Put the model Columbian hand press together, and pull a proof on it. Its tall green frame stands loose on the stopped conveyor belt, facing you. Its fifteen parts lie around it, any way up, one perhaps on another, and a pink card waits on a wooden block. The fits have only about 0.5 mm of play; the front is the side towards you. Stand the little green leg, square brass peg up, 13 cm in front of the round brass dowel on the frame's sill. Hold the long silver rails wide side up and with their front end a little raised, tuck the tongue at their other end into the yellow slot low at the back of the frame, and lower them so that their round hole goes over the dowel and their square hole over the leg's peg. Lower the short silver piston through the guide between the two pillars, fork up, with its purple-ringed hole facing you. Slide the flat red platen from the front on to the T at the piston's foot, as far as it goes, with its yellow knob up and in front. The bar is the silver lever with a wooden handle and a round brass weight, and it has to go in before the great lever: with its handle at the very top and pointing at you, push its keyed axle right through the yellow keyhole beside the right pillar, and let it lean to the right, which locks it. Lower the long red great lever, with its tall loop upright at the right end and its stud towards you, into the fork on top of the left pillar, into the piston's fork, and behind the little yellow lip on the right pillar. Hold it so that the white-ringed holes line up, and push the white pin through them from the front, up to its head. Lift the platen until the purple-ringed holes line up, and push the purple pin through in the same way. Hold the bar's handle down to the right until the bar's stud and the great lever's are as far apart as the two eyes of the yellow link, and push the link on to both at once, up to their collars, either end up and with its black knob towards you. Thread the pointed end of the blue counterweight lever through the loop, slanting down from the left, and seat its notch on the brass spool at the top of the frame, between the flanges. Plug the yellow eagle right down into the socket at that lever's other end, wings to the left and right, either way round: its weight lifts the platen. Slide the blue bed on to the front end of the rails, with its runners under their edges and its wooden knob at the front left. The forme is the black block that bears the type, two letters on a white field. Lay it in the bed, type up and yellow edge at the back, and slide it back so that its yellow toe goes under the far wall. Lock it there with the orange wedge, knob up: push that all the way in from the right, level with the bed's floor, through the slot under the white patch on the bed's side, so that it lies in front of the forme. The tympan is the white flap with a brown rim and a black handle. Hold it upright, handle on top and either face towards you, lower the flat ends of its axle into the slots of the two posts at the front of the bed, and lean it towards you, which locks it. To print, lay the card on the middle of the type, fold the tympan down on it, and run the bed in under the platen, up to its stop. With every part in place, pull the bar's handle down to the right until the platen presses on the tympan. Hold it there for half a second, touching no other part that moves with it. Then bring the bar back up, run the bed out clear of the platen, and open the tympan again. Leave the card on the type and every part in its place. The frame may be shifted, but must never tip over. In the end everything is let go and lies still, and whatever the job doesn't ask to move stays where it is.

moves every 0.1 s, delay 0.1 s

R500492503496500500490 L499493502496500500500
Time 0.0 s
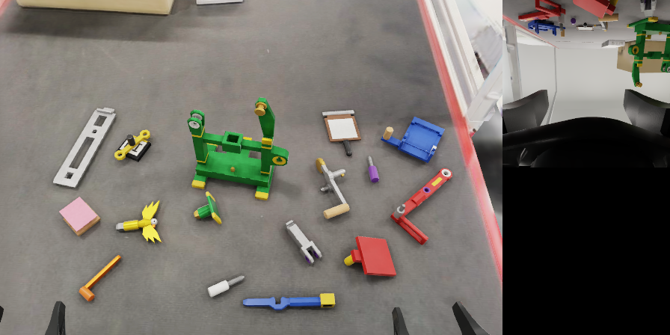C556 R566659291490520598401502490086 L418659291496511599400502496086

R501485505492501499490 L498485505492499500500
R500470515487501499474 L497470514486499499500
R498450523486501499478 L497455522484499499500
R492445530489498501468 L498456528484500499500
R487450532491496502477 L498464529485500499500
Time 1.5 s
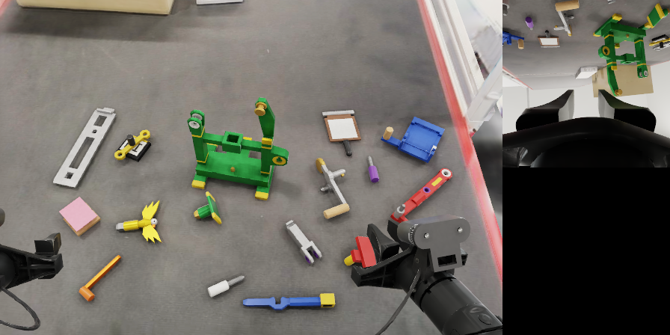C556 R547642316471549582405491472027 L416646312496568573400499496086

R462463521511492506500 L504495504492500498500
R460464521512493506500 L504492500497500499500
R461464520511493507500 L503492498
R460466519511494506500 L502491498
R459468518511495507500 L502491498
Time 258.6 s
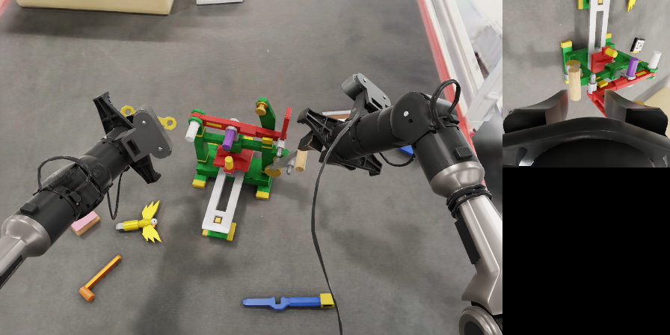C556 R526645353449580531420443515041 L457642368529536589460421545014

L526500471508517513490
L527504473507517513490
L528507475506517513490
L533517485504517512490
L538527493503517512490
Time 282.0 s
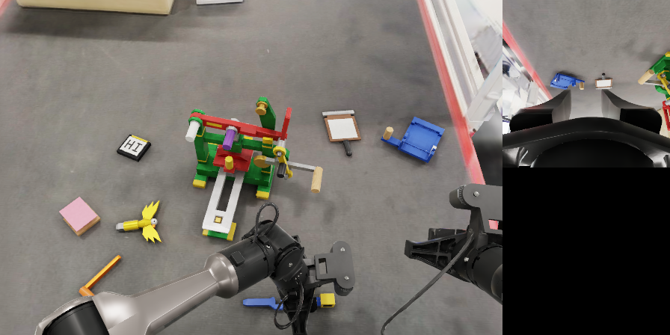C556 R573645313501579561400499504034 L525690303531595500499500600036

L508514505
L508513504
L506509503
L505507502501500499500
L504507502
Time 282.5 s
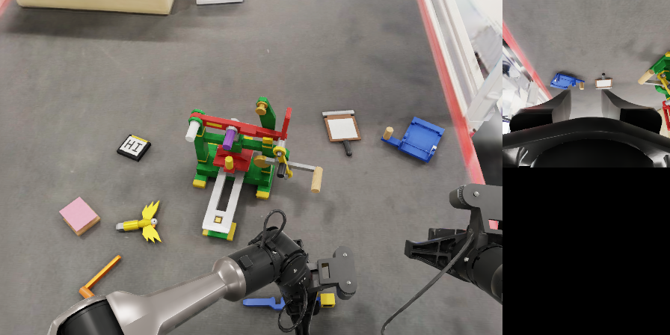C556 R573645313501579561400499504034 L527695304530595501499499600036

L504507501500500499500
L505507501
L505506501
L505503502
L504501501
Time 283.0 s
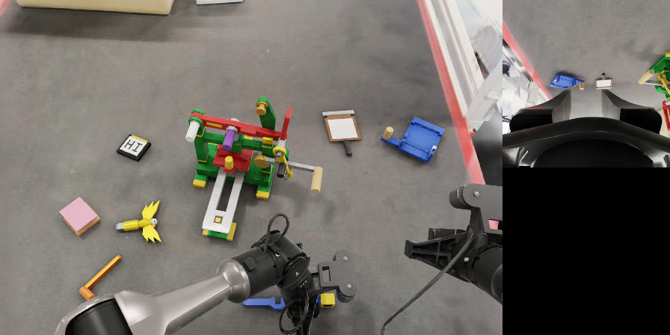C556 R573645313501579561400499504034 L527698303529596501499500600036

L503500501
L503499501
L503499501
L503500501
L502500501
hold
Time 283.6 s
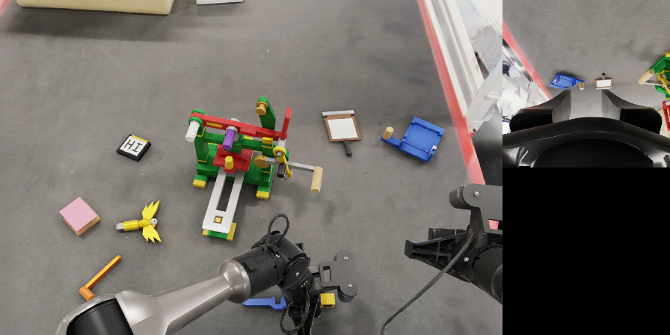C556 R573645313501579561400499504034 L528698304530595501499499600036

hold
hold
hold
hold
L500499500499500500464
L500499500499500500464
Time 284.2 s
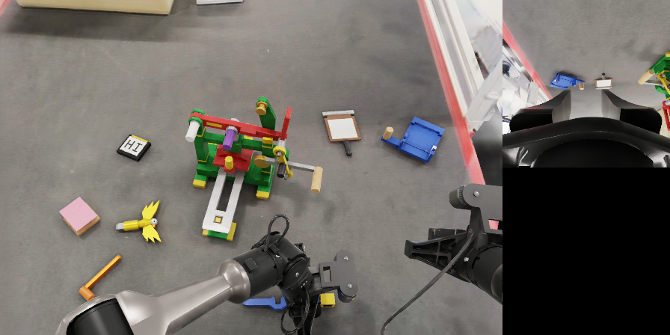C556 R573645313501579561400499504034 L528698304531595501499499600020

L500499500500500500480
L500500499500500500487
L500500500500500500487
L500500500500500500487
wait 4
L500489502
L500478505502499499490
L504467505502498497490
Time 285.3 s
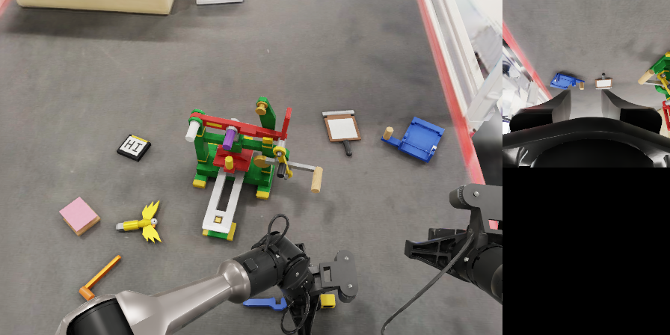C556 R573645313501579561400499504034 L529698303531595501499499600014

L507460506501496494490
L510465510502494491490
L511473514502492490490
L512480517503491489490
L515481520504490487490
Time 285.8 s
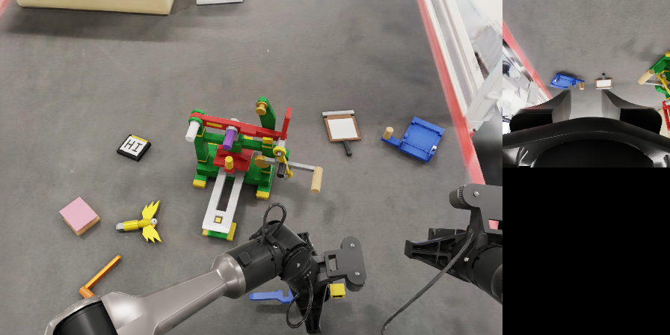C556 R573645313501579561400499504034 L532688305538593504495498600014

L516478521504490486490
L515476521504490486490
L513475521504490486490
L513474522504490485490
L512473523505490485490
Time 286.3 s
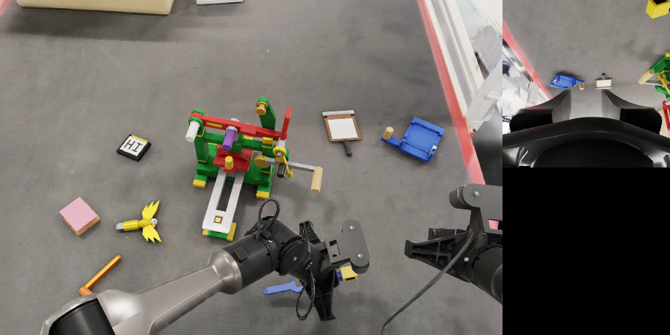C556 R573645313501579561400499504034 L538683311551585512483497598014

L511472524505490485490
L511471524505489486490
L511470524505489485490
L509468524505489485490
L508466525505489485490
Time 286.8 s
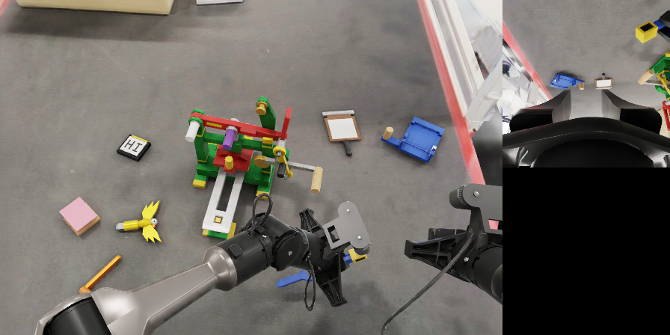C556 R573645313501579561400499504034 L542678317560578519473497596014

L507465526505489485490
L507465527505489485490
L506457532507486481490
L505448538508484477490
L502442542509481475490
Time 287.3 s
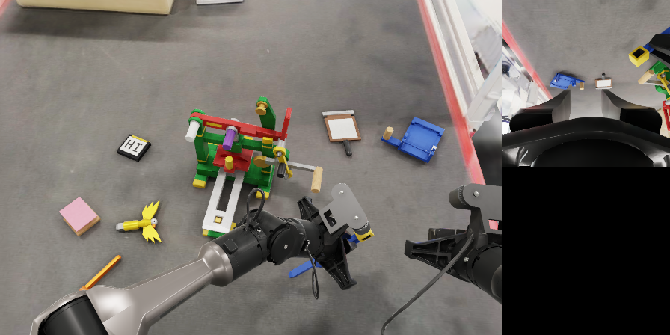C556 R573645313501579561400499504034 L545671324567568529461500592014

L498439544509480474490
L493439543509480475490
L490439543509481475490
L485438542509480476490
L481438541510480476490
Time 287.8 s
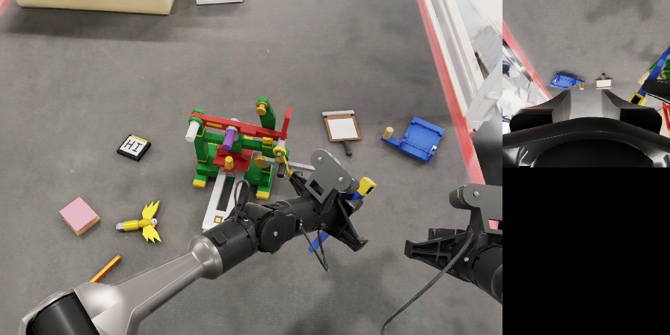C556 R573645313501579561400499504034 L545657337574546548442509581014

L476438539511480477490
L473437538511480477490
L469437537511480477490
L466438535511480477490
L462439533512480478490
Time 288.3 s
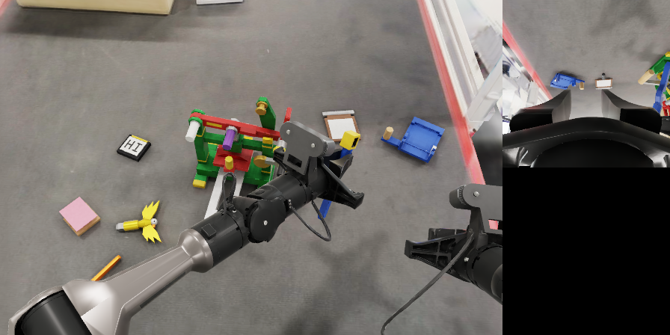C556 R573645313501579561400499504034 L539643350569525567428521566014

L459440531512479478490
L456441528512479479490
L453442526512479479490
L450444523513480480490
L448445521513480481490
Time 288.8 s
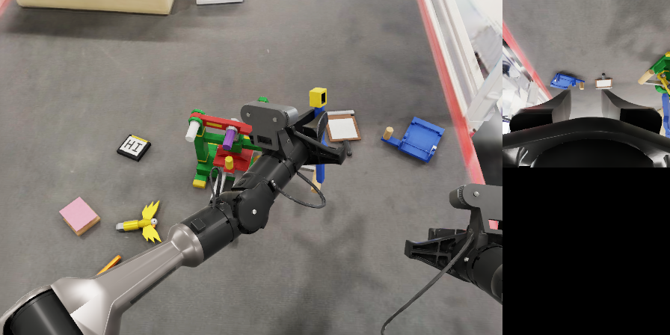C556 R573645313501579561400499504034 L527630361554506584421538548014

L448448517513480482490
L448450514513481484490
L459458509511485488490
L458462507511485489490
L458465505510485489490
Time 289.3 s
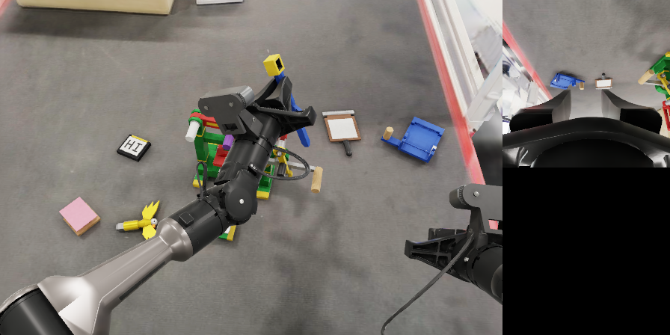C556 R573645313501579561400499504034 L511619369532491594422554531014

L463467504510487491490
L465471506510488492490
L469475507510489493490
L472477507510489494490
L476480506510490495490
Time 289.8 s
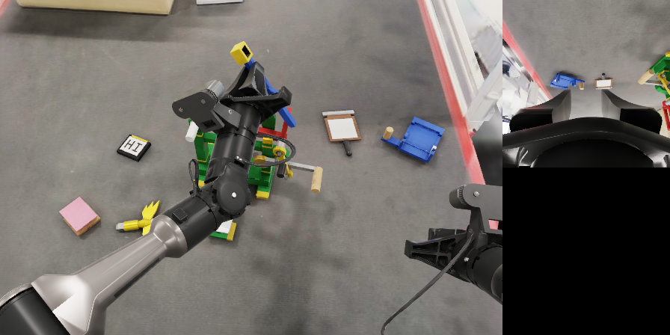C556 R573645313501579561400499504034 L501616373517486598426563522014

L481481505511492497490
L484479504511493498490
L486477503512493499490
L487476503512494500490
L487476502512494500490
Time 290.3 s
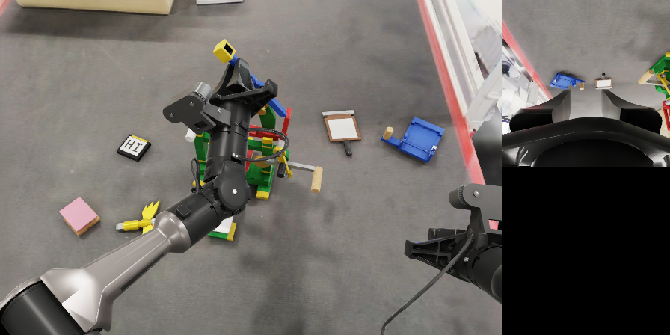C556 R573645313501579561400499504034 L495617376507483598429568517014

L487476502512494500490
L490476501512495501490
L493475499511497502490
L495476497510498503490
L497475497510499504490
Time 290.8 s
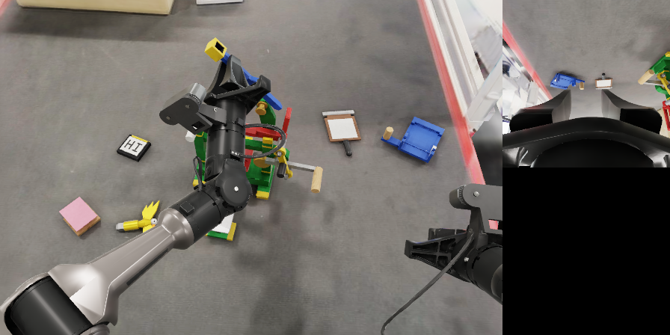C556 R573645313501579561400499504034 L492617378501481598431570515014

L497475496510499504490
L497475496510498504490
L498478497508499503490
L500484497506499503490
L501491498503500502490
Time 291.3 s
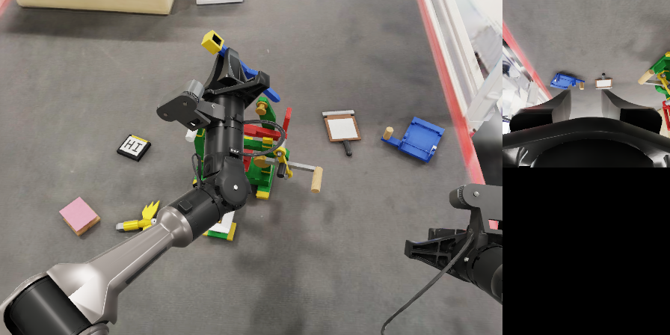C556 R573645313501579561400499504034 L491612377501474597429568519014

L501495499
L500498499
hold
hold
hold
L503506500498501501490
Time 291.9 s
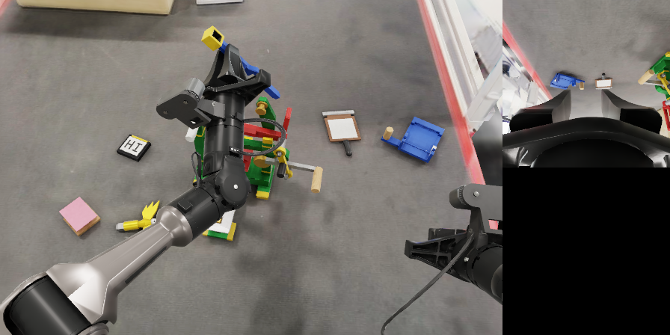C556 R573645313501579561400499504034 L492611377501472596429567520014

L506511500496502501490
L508515500495502500490
L509518500494502500490
L509517500494502500490
L507517501494502500490
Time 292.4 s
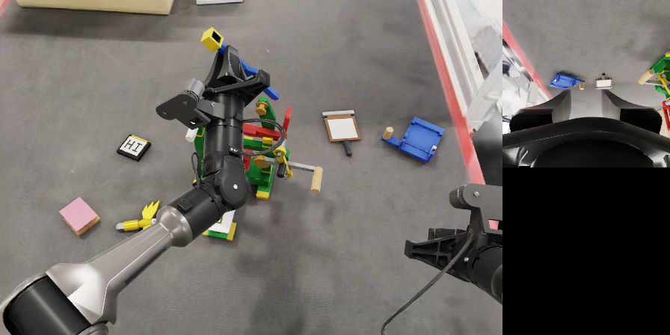C556 R573645313501579561400499504034 L491612377500474597429567518014

L504517502494502499490
L502517503494501498490
L501516504494501498490
L502514503495501498490
L504512502496501499490
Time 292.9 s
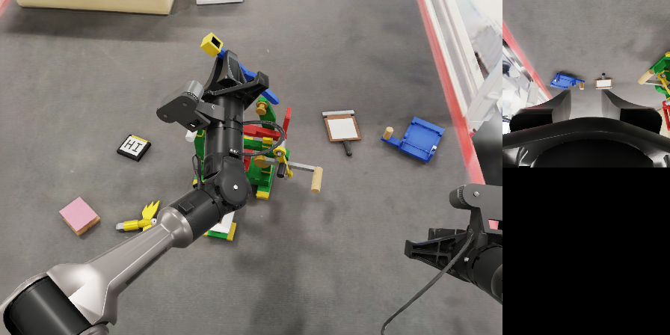C556 R573645313501579561400499504034 L491614377499478598430570515014

L504510502497501500490
L505510501497502500490
L505509501497502500490
L505509501497502500490
L505509501
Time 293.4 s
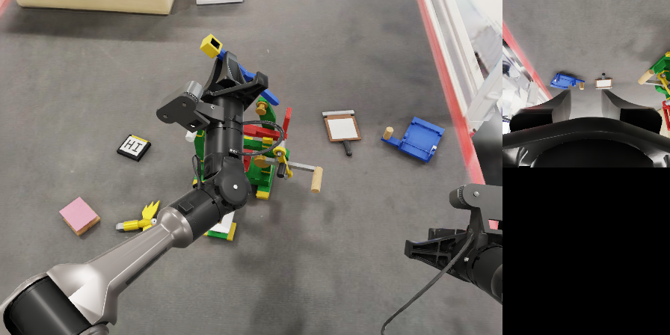C556 R573645313501579561400499504034 L491615378499479598430570514014

L504507501
L503505501
L501504501
L500502500
hold
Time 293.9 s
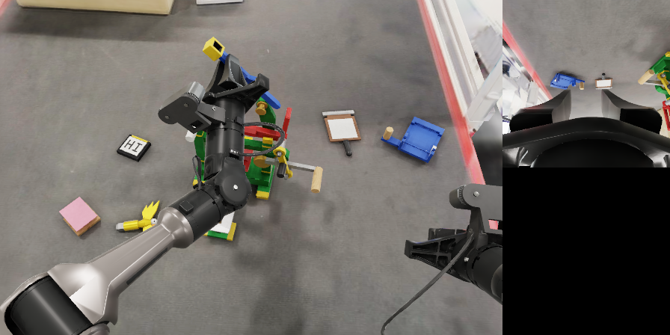C556 R573645313501579561400499504034 L491617378500481598430571514014

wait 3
L500499499502499500490
L500500499503498500490
L500504499503498501490
L501506498503499501490
L501504498
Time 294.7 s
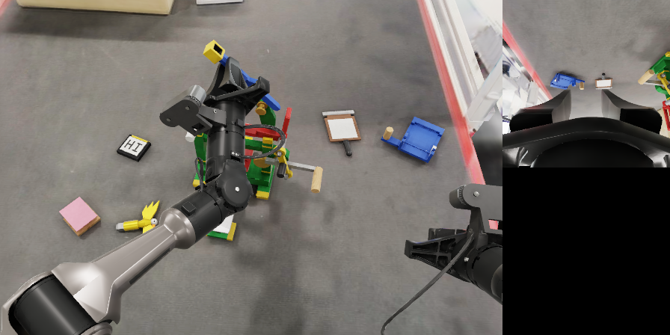C556 R573645313501579561400499504034 L492619378500481598430570514014

L501504498
L501503498
L500502498
L501503499
L501504499501499500490
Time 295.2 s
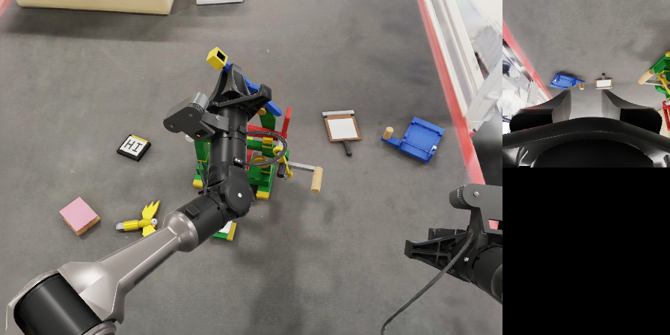C556 R573645313501579561400499504034 L493622378501481598430570514014

L502504499500500500490
L501501499
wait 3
L502499498
L504498498
L505499498502499501490
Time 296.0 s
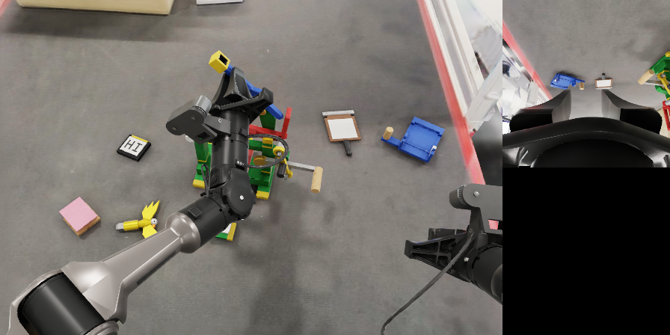C556 R573645313501579561400499504034 L494624378501482598430570514014

L504498498
L503497498
L502497498
L502498498
L503500498501499499490
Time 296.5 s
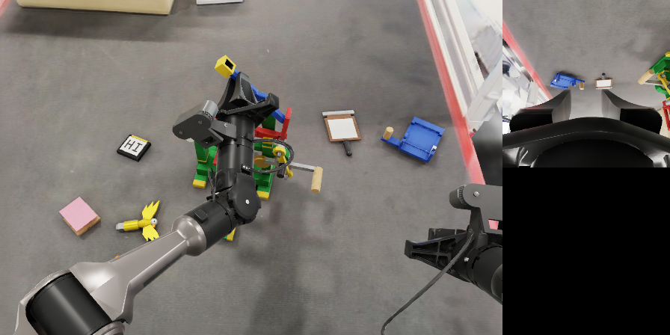C556 R573645313501579561400499504034 L496626377501481598429569514014

L504502498
L505503499
L505505499
L503505500
hold
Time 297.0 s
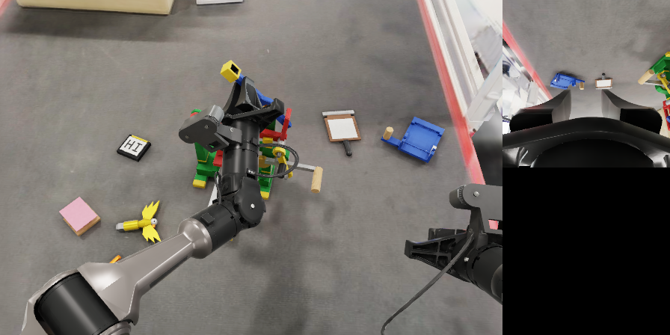C556 R573645313501579561400499504034 L498629377502482598429569514014

L498496499
L498494499
L498494499
L498494499
L498494499
L498495499
L498496499
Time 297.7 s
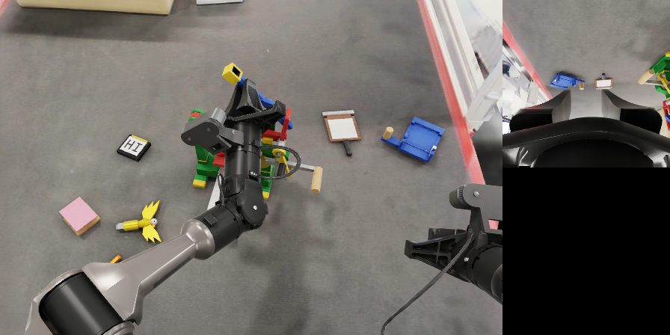C556 R573645313501579561400499504034 L498629377502482598430570514014

L498497500
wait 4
L497499501
L494499501500499499490
L492499501
L492498502
L490499501500500496490
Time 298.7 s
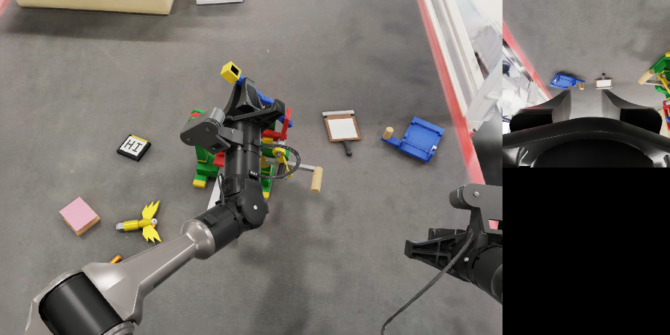C556 R573645313501579561400499504034 L498628377501481598430570514014

L489500501500500494490
L488502501500500493490
L488504501500500493490
L489505501500500494490
L489506502499500495490
